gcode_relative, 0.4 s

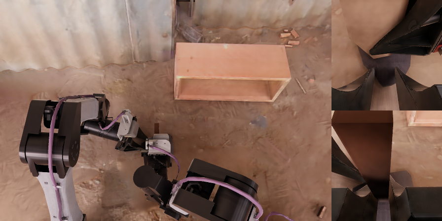R 290 25 38, 99 2 -17, 2 -100 -1, 13. L 286 62 19, -17 -94 -30, -98 18 -1, 31. Camera -1 6 864, 43 -1 -90, 0 -100 1

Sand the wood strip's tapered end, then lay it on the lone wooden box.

T1 G91 G1 X14.2 Y0.2 Z-0.1 A0.0 B0.0 C0.0 S0.0
T2 G91 G1 X0.0 Y0.0 Z0.0 A0.0 B0.0 C0.0 S31.3
